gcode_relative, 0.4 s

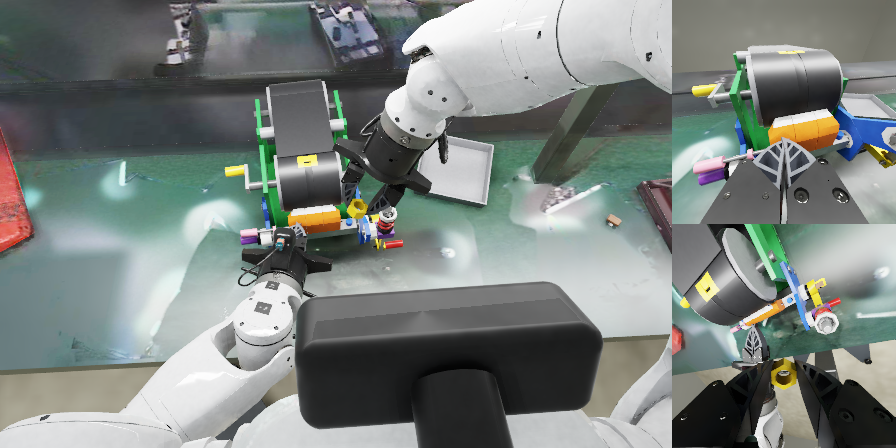R 396 -9 261, -11 35 -93, -37 -88 -28, 27. L 431 95 135, 89 -16 -42, -17 -98 -1, 0. Camera 11 48 872, 50 -3 -87, -5 -100 0

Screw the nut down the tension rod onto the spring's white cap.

T1 G91 G1 X13.9 Y-38.9 Z1.1 A-12.3 B-4.5 C11.2 S0.0
